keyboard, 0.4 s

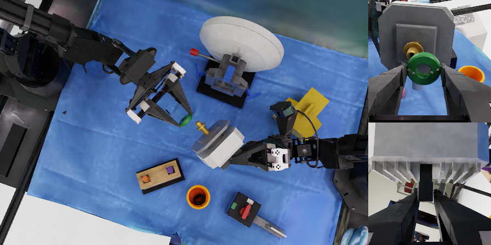R 113 734 69, -97 -19 -12, -21 95 24, 12. L -1 697 156, 73 16 -66, -67 0 -74, 32. Camera 911, 0 98 20, 100 0 0

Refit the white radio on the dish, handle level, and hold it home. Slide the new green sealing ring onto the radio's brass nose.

R> r1 s1 x12 L> d7 f3 s5 x32
